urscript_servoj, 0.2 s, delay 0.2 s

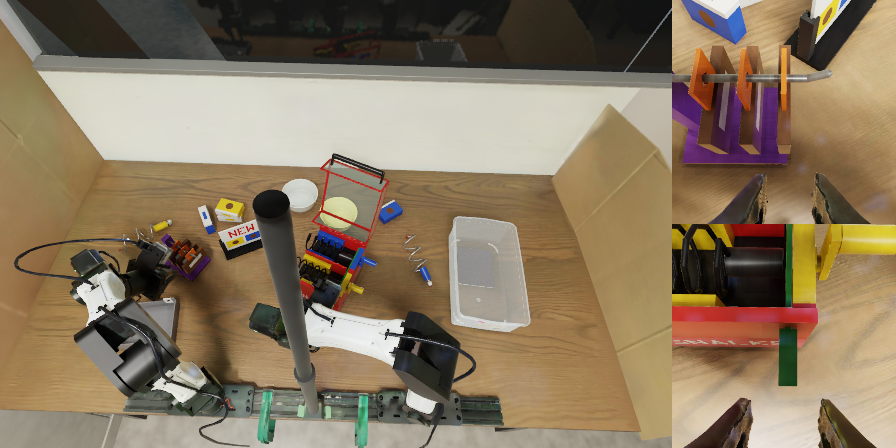R joints 71 96 71 -67 35 95, 189 -10 129, 52 -23 -82, -40 -92 0, 33. L joints 47 88 56 -43 44 70, 287 393 123, 63 -33 -71, -46 -89 0, 24. Camera -112 -36 1008, 54 0 -84, 3 -100 2
servoj([1.2408, 1.6833, 1.2459, -1.1683, 0.6162, 1.6547]) # right
rq_move(163) # right
servoj([0.8181, 1.5306, 0.9818, -0.7580, 0.7646, 1.2241]) # left
rq_move(190) # left

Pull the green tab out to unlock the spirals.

servoj([1.2315, 1.6866, 1.2316, -1.1503, 0.6196, 1.6430]) # right
rq_move(161) # right
rq_move(189) # left
